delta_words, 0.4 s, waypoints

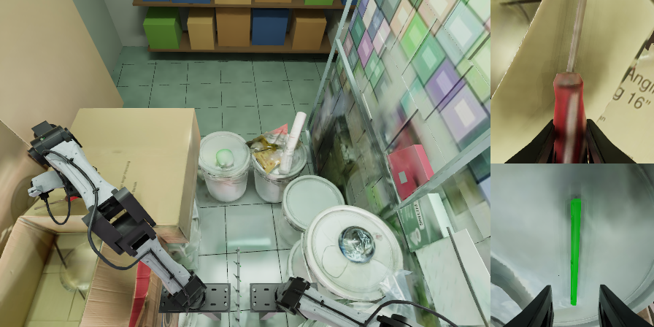R 454 960 -132, -11 99 6, -63 -2 -78, 38. L -470 714 354, -29 96 -5, -52 -11 85, 24. Camera 1041, 1 84 54, 100 -2 0

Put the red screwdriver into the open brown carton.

R right 11 down 36 near 9 tipright 2 open 1 L left 24 up 29 near 59 tipaway 3 ccw 16 tipleft 5 close 10
